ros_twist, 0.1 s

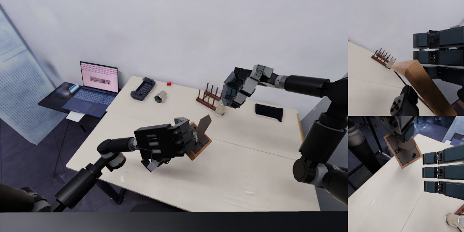R 479 -219 372, -57 37 -73, -75 12 65, 51, tips -112 -62 133, -114 -119 136, -90 -137 134, -67 -158 127. L 381 -41 283, 71 -42 -56, 26 -57 78, 14, tips -111 69 129, -105 107 119, -67 107 117, -43 123 111. Base. Camera 40 1 812, 65 -1 -76, 0 -100 1

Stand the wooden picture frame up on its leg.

right_twist: {linear: {x: 0.014, y: -0.049, z: -0.024}, angular: {x: 0.25, y: -0.07, z: -0.13}}
right_gripper: {position: 0.050}
right_thumb: {thumb_x: 0.000, thumb_y: 0.000, thumb_z: 0.000}
right_index: {index_x: 0.000, index_y: 0.000, index_z: 0.000}
right_middle: {middle_x: 0.000, middle_y: 0.000, middle_z: 0.000}
right_ring: {ring_x: 0.000, ring_y: 0.000, ring_z: 0.000}
left_twist: {linear: {x: 0.012, y: -0.008, z: 0.000}, angular: {x: 0.23, y: 0.12, z: 0.10}}
left_gripper: {position: 0.012}
left_thumb: {thumb_x: 0.000, thumb_y: 0.000, thumb_z: 0.000}
left_index: {index_x: 0.000, index_y: 0.000, index_z: 0.000}
left_middle: {middle_x: 0.000, middle_y: 0.000, middle_z: 0.000}
left_ring: {ring_x: 0.000, ring_y: 0.000, ring_z: 0.000}
cmd_vel: {linear: {x: 0.000, y: 0.000}, angular: {z: 0.00}}
